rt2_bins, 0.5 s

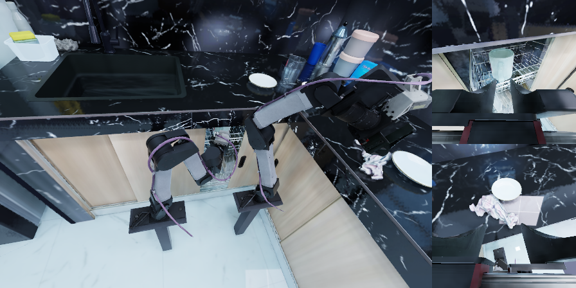R -90 -419 106, -24 -91 -33, -96 26 -2, 87. L 249 -79 -187, 91 -38 16, -39 -92 -1, 33. Camera -331 150 416, 65 -24 -72, -22 -97 11

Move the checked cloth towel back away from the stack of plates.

0 115 130 128 127 131 118 0 128 128 128 128 128 128 155
